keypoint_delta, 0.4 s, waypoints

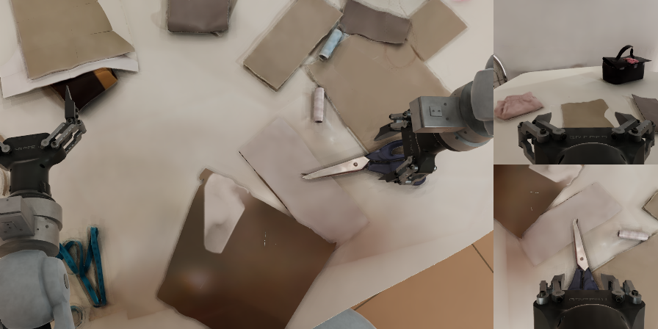R 204 1078 255, -37 93 -3, -8 0 100, 59. L -303 969 327, -13 26 96, 99 -2 14, 102. Camera 1114, 0 97 22, 100 0 0

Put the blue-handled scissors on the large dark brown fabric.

R499526500500500496501500505
